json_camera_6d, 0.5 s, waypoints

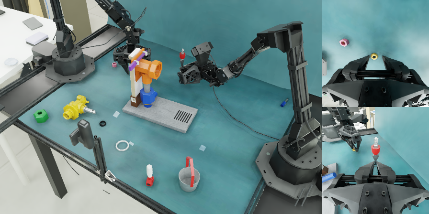R 90 -160 1230, -58 -31 76, 80 -41 44, 6. L -114 -155 1297, 3 73 68, 100 1 -6, 46. Camera 796, 0 -73 -69
{"right": {"position": [0.090, -0.160, 1.230], "rotation": [-0.176, -0.856, -0.485, 0.798, -0.412, 0.439], "gripper": 0.006}, "left": {"position": [-0.114, -0.155, 1.297], "rotation": [0.047, -0.682, 0.730, 0.998, 0.009, -0.056], "gripper": 0.046}}

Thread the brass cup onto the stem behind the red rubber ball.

{"right": {"position": [0.090, -0.160, 1.230], "rotation": [-0.176, -0.857, -0.484, 0.798, -0.412, 0.439], "gripper": 0.000}, "left": {"position": [-0.124, -0.146, 1.306], "rotation": [0.060, -0.682, 0.729, 0.998, 0.059, -0.027], "gripper": 0.046}}
